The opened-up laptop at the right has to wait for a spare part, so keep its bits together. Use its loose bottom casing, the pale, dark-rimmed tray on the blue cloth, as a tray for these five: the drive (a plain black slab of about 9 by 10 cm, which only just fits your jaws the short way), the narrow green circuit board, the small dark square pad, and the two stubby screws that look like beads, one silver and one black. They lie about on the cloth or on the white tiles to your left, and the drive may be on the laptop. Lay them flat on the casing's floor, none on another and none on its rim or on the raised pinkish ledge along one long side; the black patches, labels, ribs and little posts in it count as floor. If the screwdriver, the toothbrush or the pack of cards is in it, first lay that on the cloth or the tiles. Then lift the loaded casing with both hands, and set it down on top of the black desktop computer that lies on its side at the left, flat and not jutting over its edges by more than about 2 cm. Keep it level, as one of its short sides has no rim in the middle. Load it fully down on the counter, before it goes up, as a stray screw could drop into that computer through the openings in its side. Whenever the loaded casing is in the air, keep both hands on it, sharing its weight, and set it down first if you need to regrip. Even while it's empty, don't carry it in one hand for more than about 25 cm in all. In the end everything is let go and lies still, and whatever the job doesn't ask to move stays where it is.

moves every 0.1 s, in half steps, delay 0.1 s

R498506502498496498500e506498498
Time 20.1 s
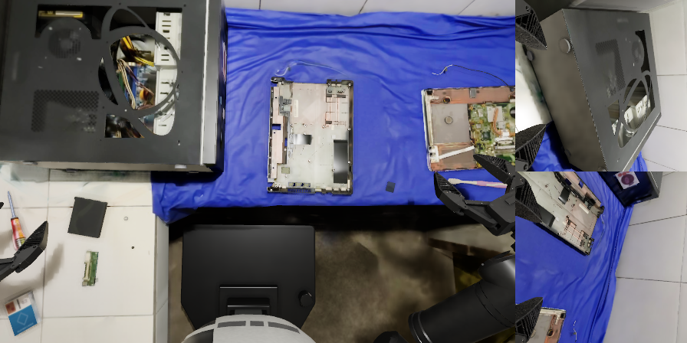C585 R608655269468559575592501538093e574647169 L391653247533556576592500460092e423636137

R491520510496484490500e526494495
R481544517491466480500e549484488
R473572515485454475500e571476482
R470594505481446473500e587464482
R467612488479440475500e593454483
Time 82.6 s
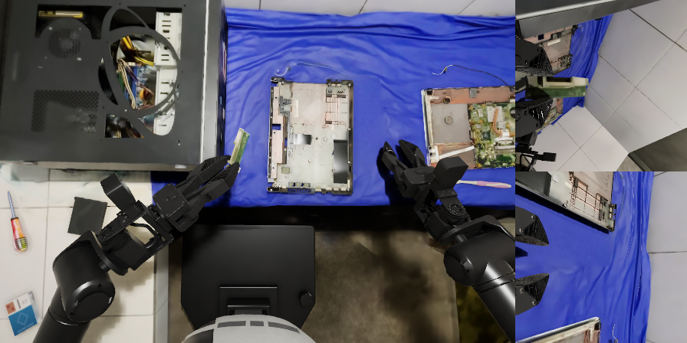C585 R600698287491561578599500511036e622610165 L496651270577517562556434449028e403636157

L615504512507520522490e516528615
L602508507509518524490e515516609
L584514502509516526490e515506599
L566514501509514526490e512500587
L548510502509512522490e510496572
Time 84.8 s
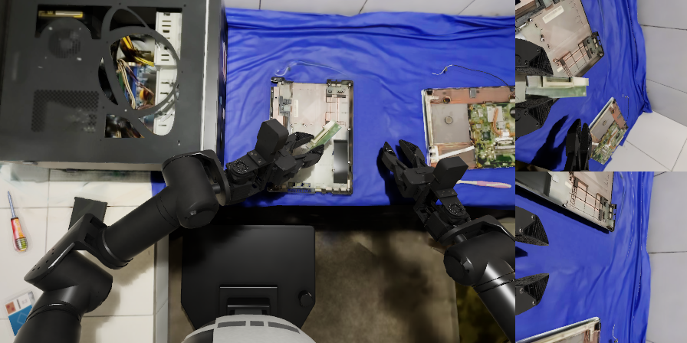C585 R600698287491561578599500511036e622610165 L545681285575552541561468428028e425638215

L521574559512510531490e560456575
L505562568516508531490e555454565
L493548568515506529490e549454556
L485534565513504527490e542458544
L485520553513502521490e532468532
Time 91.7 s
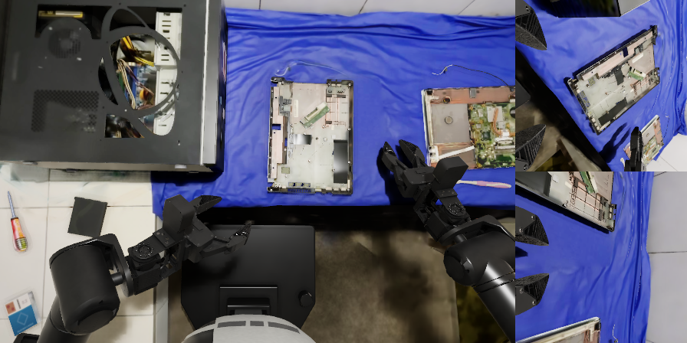C585 R600698287491561578599500511036e622610165 L495678244564567538572464441092e405638158

L402548549496470500500e492480452
L343572558496458504500e489468432
L288588548499452512500e486456417
L243592521501454520500e485442409
L215582488503460528500e485432409
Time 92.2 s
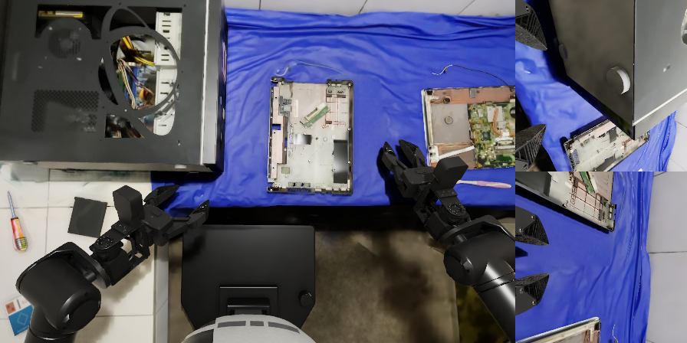C585 R600698287491561578599500511036e622610165 L461692256548569555587467465092e403632146

L207562454504470534500e486424415
L226538429502480538500e486424427
L264516420500488536500e489428440
L322500427497494528500e492442456
L389496451497496518500e495464474
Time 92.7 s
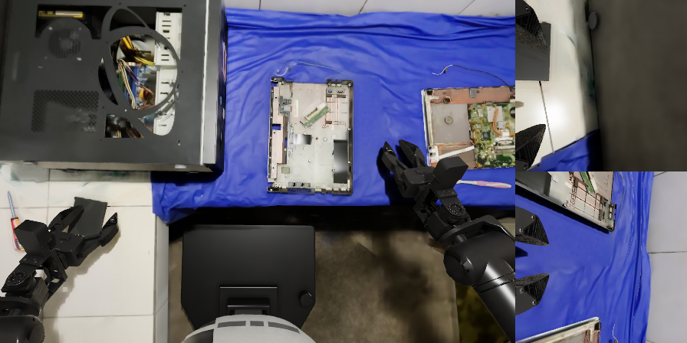C585 R600698287491561578599500511036e622610165 L398702244517575563598494481092e400615129

L453496480498498508500e498484490
L488498495
hold
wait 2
L498506502
L498512502
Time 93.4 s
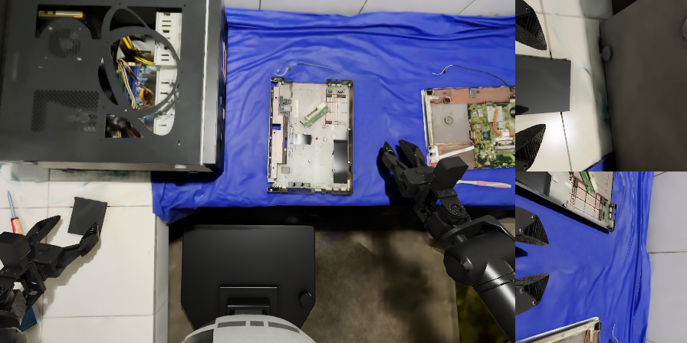C585 R600698287491561578599500511036e622610165 L389702239512577563598500482092e399611126

L500514502
L502512502
L502512502
L502510504
L500508502
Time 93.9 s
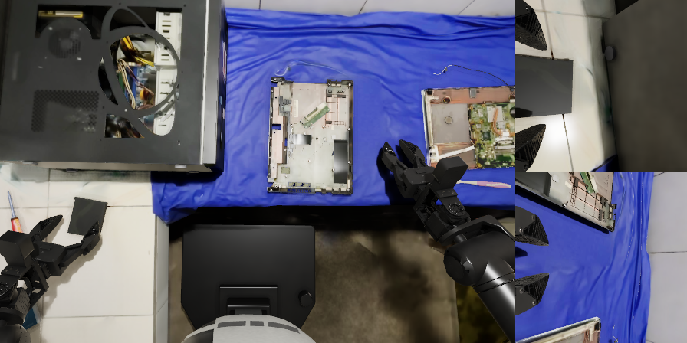C585 R600698287491561578599500511036e622610165 L388704240512577563598500482092e399612127

L500508502
L502510502
L502510502500502500500
L502508504
L502508502
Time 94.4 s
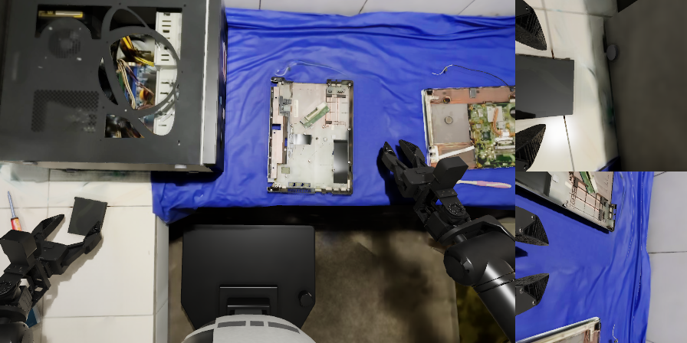C585 R600698287491561578599500511036e622610165 L388706240512577563598500481092e399613128

L502508502
L502510502
L502508502
L502508502
L500508502
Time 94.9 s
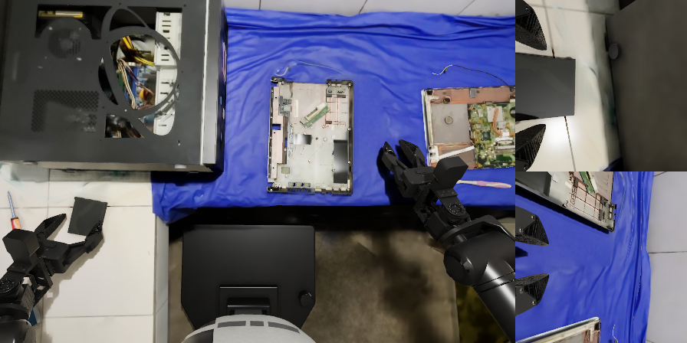C585 R600698287491561578599500511036e622610165 L388708240512577563598500481092e399614128

L502504502
hold
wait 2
L504504502
L504506502
L502506500
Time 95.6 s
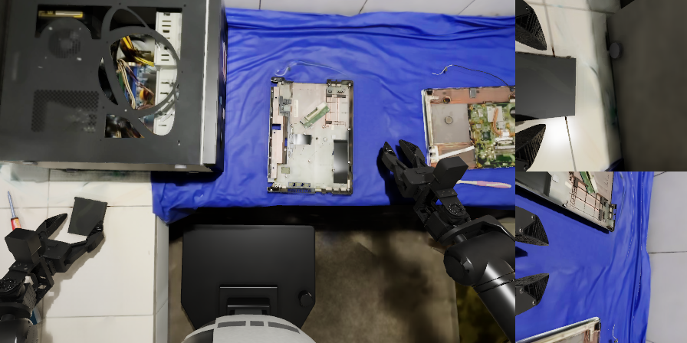C585 R600698287491561578599500511036e622610165 L389709240512577563598500481092e399615129

L500506500
L500508500
L498508500
L498506498
L500506500
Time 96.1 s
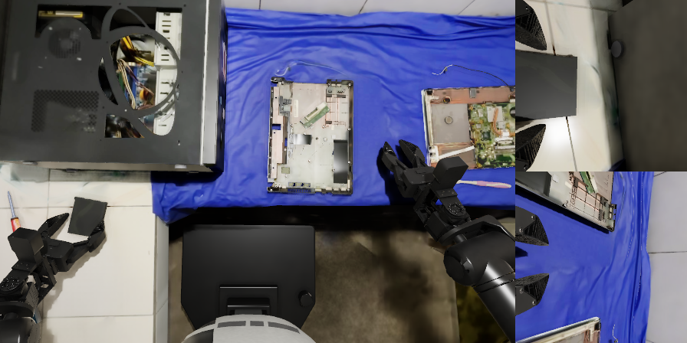C585 R600698287491561578599500511036e622610165 L389711240512577563598500481092e399615129

L500508500
L500510500
L500510500
L500506500
hold
